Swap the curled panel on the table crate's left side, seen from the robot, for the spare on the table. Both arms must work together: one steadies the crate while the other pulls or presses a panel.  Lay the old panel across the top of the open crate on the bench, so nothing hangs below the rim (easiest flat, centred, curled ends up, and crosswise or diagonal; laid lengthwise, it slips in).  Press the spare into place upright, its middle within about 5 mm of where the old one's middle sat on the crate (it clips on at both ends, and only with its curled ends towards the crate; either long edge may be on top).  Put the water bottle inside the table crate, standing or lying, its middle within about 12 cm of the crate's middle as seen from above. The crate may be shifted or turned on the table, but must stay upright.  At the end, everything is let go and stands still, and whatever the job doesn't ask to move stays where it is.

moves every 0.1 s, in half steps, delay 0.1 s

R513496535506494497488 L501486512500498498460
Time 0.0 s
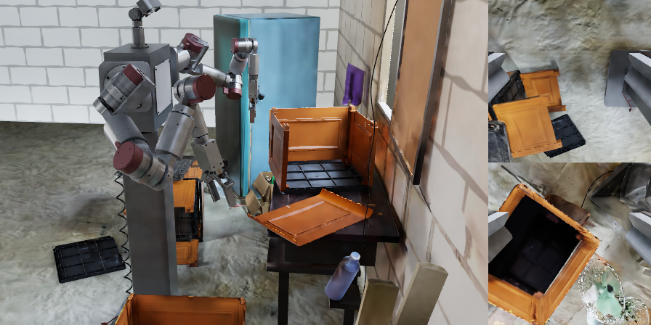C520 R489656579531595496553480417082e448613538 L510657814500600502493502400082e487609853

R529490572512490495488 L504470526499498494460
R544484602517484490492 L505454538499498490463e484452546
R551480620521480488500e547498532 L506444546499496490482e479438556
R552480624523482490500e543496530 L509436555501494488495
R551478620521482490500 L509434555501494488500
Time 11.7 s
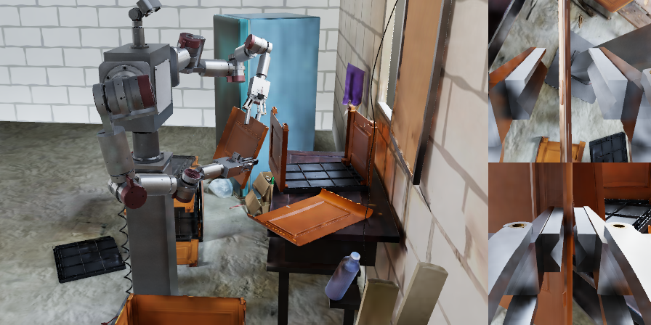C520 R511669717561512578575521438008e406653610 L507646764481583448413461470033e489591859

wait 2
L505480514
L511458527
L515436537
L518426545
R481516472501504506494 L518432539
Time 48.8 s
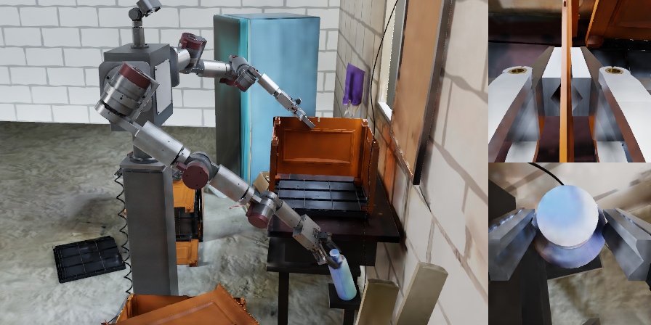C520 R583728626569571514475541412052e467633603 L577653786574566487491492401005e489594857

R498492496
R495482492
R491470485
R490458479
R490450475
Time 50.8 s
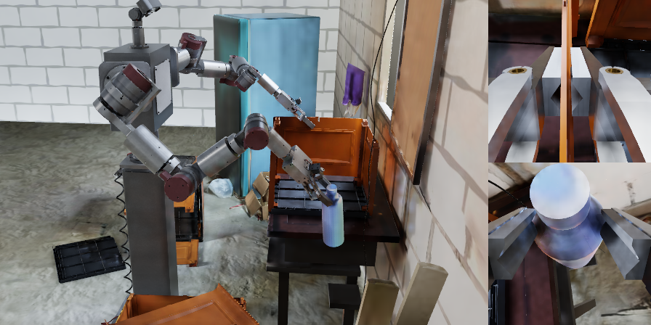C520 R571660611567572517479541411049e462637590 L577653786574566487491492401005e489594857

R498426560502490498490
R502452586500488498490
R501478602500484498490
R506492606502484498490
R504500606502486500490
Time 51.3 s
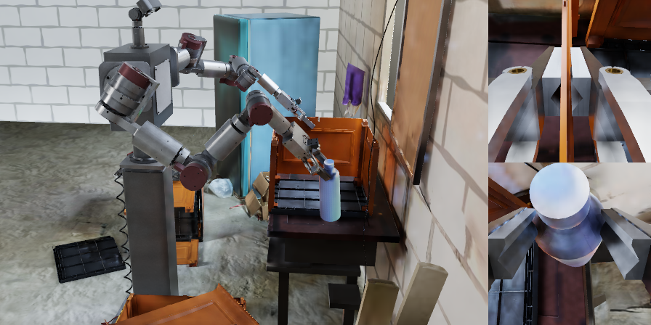C520 R570647629566571525489542410049e470630597 L577653786574566488491492401005e489594857

R504498606500486500490
R506498606500484500490
R506496606502484498490
R504496606502486498490
R502498606500486500490
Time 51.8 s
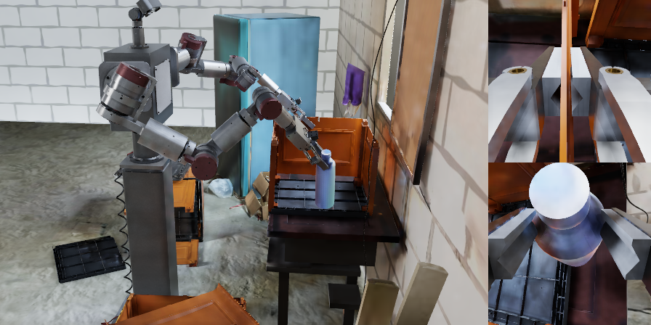C520 R572648656562571534501542409049e472626609 L577653786574566488491492401005e489594857

R504496606500486500490
R504494608502484498490
R504494608502484498490
R504496606502486500490
R503504594500488498490
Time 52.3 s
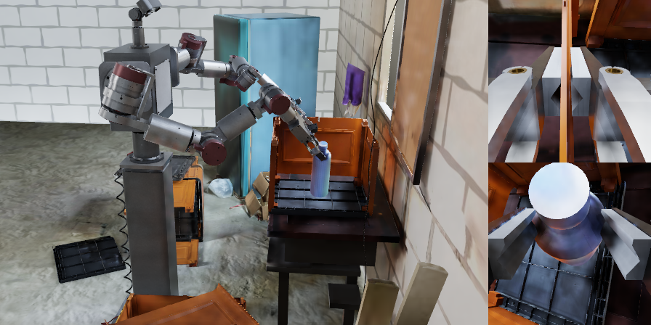C520 R572649684556571542513542410050e474620620 L577653786574566488491492401005e489594857

R504512582500488498490
R500528548502492500490
R501536516
R500526502
R498506500
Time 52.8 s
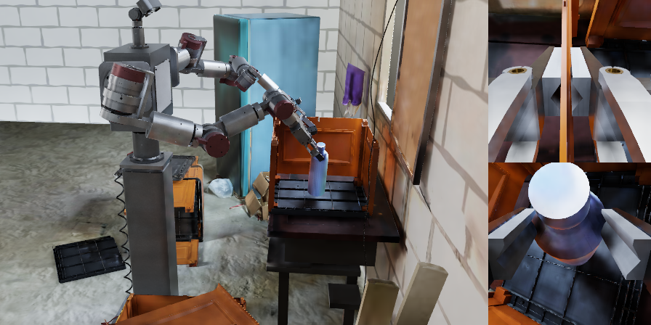C520 R573656697553571546520542411050e474616626 L577653786574566488491492401005e489594857

hold
hold
hold
R498506500504502496490
R496516500505502491490
R492524499507500493490
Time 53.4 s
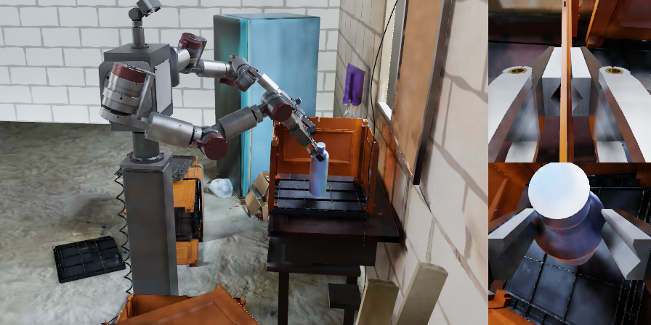C520 R573656697556568547520543412050e472619625 L577653786574566488491492401005e489594857

R490524499507500493490
R490524499507500493490
R490524499507500491490
R494516499504500496490
R498508498
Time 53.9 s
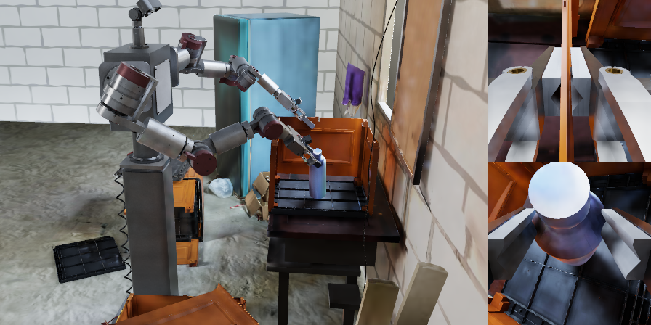C520 R570662698560562551524547415050e465629622 L577653786574566488491492401005e489594857

hold
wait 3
R500500500
R498502500502502500490
R498502500502502500522
R500504500500500500522
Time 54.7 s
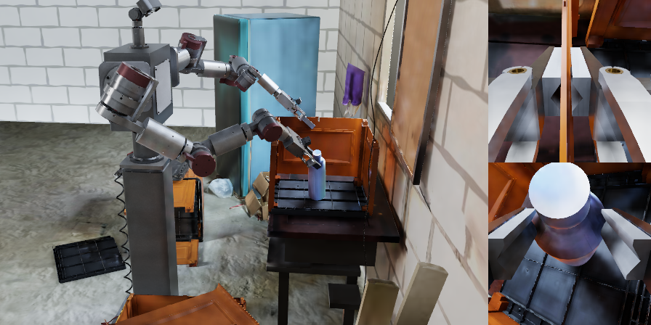C520 R570663697560561551523547415051e464630622 L577653786574566488491492401005e489594857

R500500500500500500518
hold
hold
R498504500
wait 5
R492480483
R485460467
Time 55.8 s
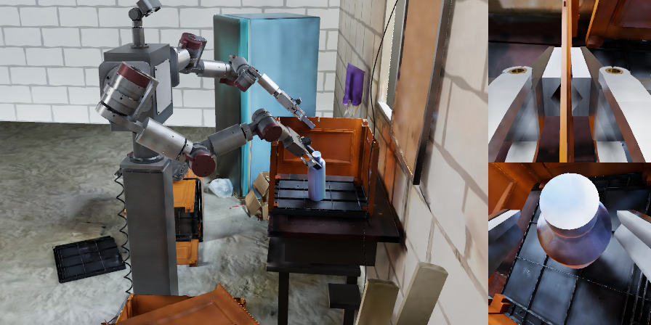C520 R570661697561561551524548415070e464631621 L577653786574566488491492401005e489594857

R482450455500496498500
R475448450500494496500
R467460451499480486500
R458472454498464478500
R455482452500462478500
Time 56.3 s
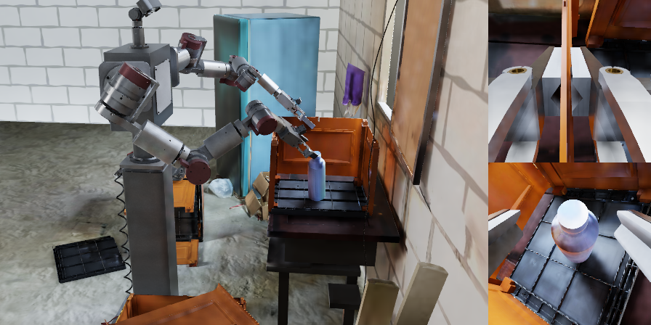C520 R563647687559556559539544419070e463634613 L577653786574566488491492401005e489594857

R458484456500462478500
R456484458500462480500
R454482460500462478500e497504428
R455482466500462478500
R455482468500462478500
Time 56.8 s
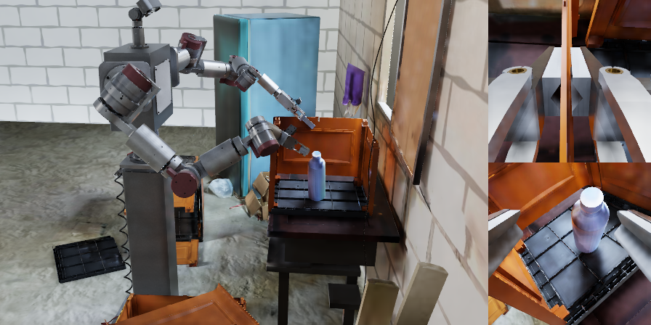C520 R550641677543544579576530442070e461638595 L577653786574566488491492401005e489594857

R450480481500460478500
R447480489500460478500
R446476503500462478500
R443476515500462478500
R449480517500466480500
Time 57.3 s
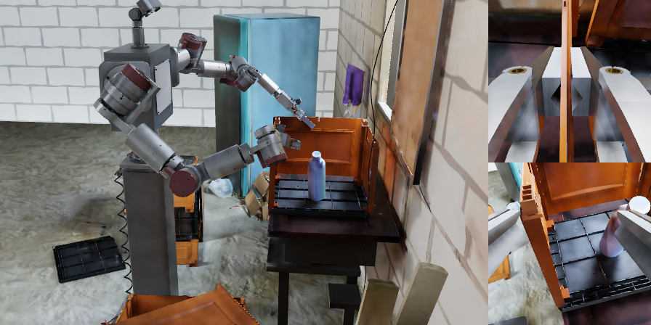C520 R535637675520538590596510475070e463636587 L577653786574566488491492401005e489594857

R457484514499472484500
R477490508499486492500
R496496502
hold
hold
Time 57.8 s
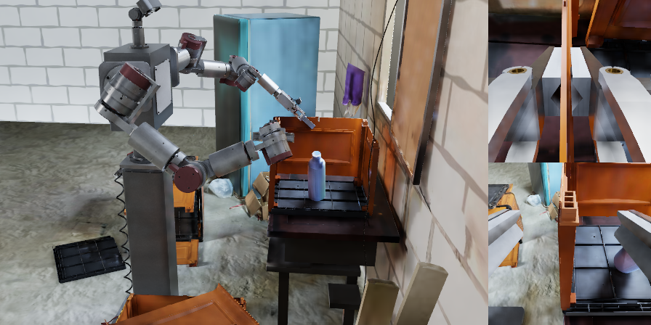C520 R528634678508537592600500491070e466633588 L577653786574566488491492401005e489594857

R502514524 L499502492
R503526550 L499502486
R502528560 L498502482500500498496
R502528560 L498502482
R502526560 L498502482
R502522560 L498502482
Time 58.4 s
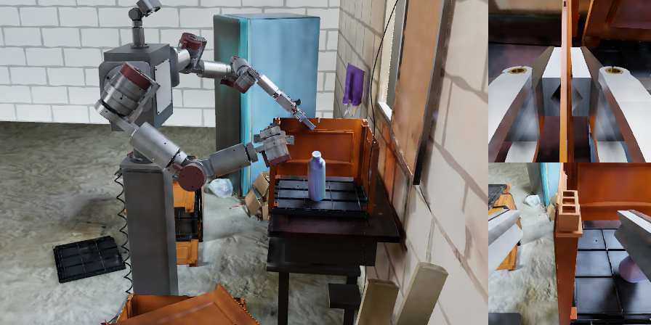C520 R529641690509537593600500491070e466635594 L577653783575565488491492401005e491595855

R501512536500498498460 L499500490
R499502510500498498460
R500500500500500500460
R500500500500500500462
R500500500500500500476
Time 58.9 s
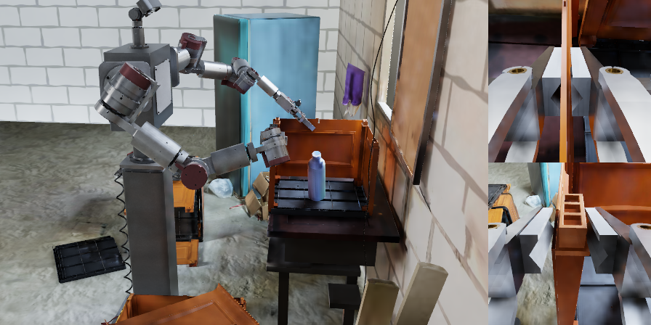C520 R529643696508537593600500491024e465635599 L577654781575565488490492401005e492596853

R500500500500500500478
R500500500500500500478
R500500500500500500478
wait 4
L501500494500498498496
L501502486
L498502482
L498500482
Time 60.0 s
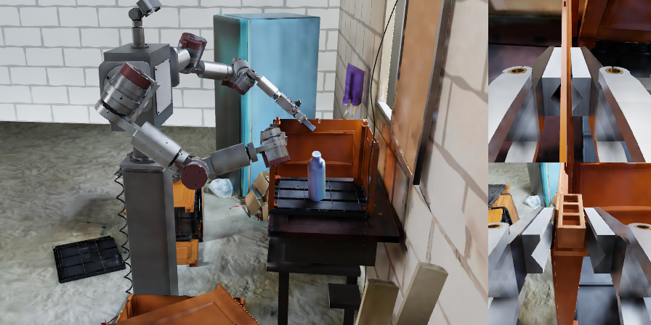C520 R529643696508537593600500491024e465635599 L577654780575565489492492401005e493597852

L498500480
L498500480
L498500480
L498500480498502500495
L498500480
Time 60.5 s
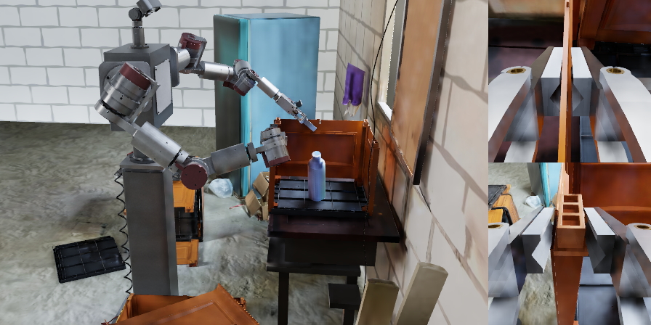C520 R529643696508537593600501491023e466635599 L578653777576564490492494401006e495597848

L496500478
L496500482
L497502486
L497502492
L497502494
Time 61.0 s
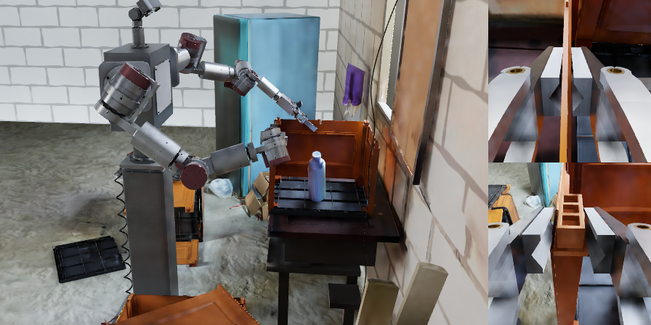C520 R529643696508537593600501491023e466635598 L578653775576564490492494401006e496598846

L497502494
L497502494
L495502494
L497502494
L497502494
L497502492
L497502494
L497502494
L497502494
L499500506506500501495
L500500518514498501495
R500500500500500500528 L499500512508496499530
R500500500500500500528 L498500502502498500530
R500500500500500500523 L498500500500500500522
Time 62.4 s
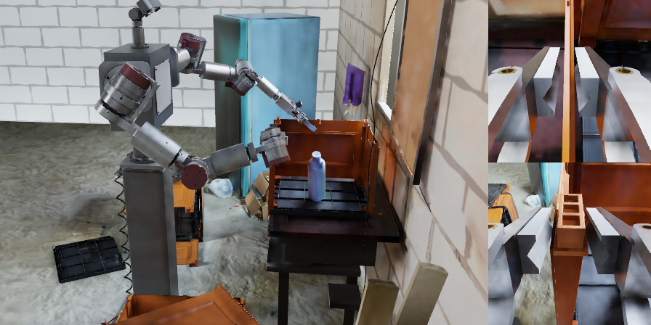C520 R529643696508537593600500491036e466635598 L577653776576565493492499400020e497597844

R500500500500500500506 L500500500500500500505
hold
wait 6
R497488468 L492480501500500496500
R494474436 L482462502499500492500
R496468416 L476448502499500490500
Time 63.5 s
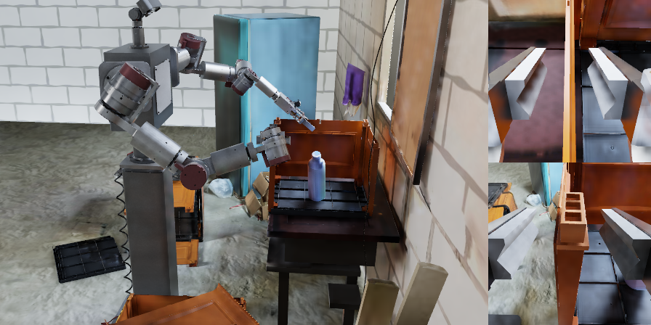C520 R529641692508537593600500492049e466635596 L576651776577564493492499400033e497597845

R496468410 L474440504499500490500
R496470414 L478444502499500490500
R497470420 L480450502499500490500e498510498
R500484454 L488472501e498514498
R503496488 L496498498
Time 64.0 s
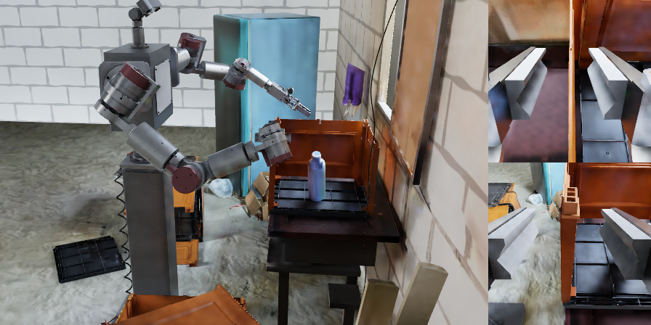C520 R527633672508537593600500491049e466633585 L571636777583556493492499400033e497596846

R500500500
hold
hold
hold
hold
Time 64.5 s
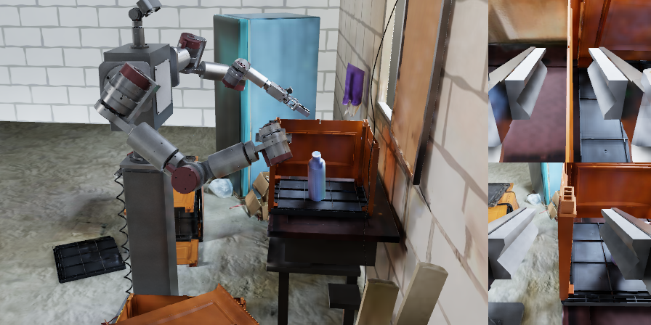C520 R528633671509537592600499491049e466633584 L570636776583556493492499400033e497597846

hold
hold
hold
hold
hold
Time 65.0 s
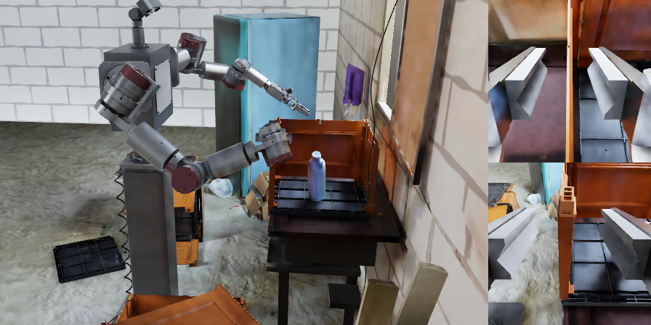C520 R528633671509537592600499491049e466633584 L570636776583556493492499400033e497597846

hold
hold
hold
hold
hold
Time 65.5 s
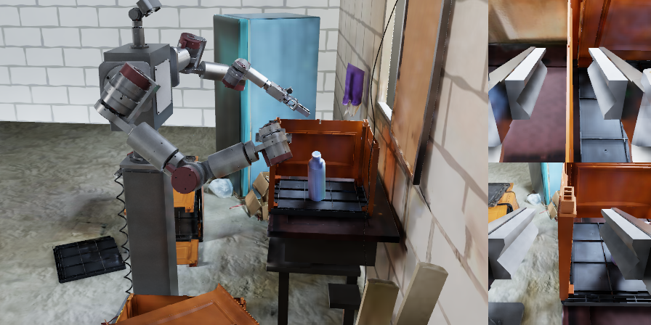C520 R528633671509537592600499491049e466633584 L570636776583556493492499400033e497597846

done
